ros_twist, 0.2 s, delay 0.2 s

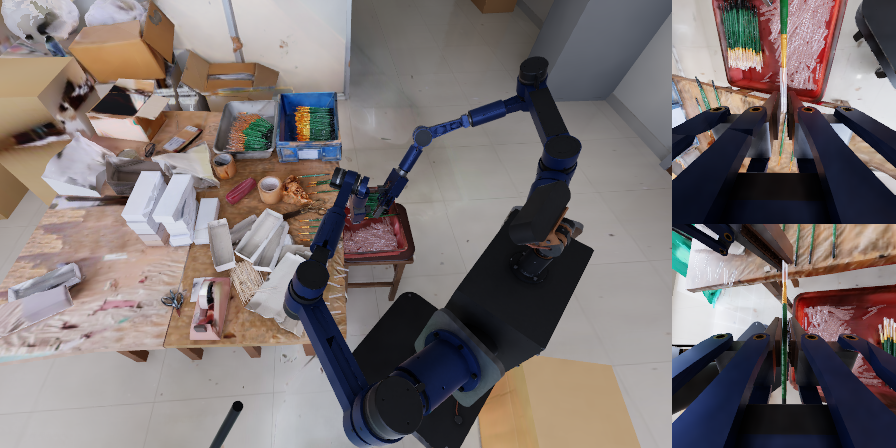R 442 -168 85, 7 59 -80, 72 -59 -37, 6. L 494 -90 83, 28 -24 -93, -72 59 -37, 6. Camera 23 523 1077, 41 -44 -80, -74 -67 -1

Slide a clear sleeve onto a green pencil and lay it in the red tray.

right_twist: {linear: {x: 0.000, y: 0.000, z: 0.000}, angular: {x: 0.00, y: 0.00, z: 0.00}}
right_gripper: {position: 0.002}
left_twist: {linear: {x: -0.007, y: -0.010, z: 0.000}, angular: {x: 0.00, y: 0.00, z: 0.00}}
left_gripper: {position: 0.003}
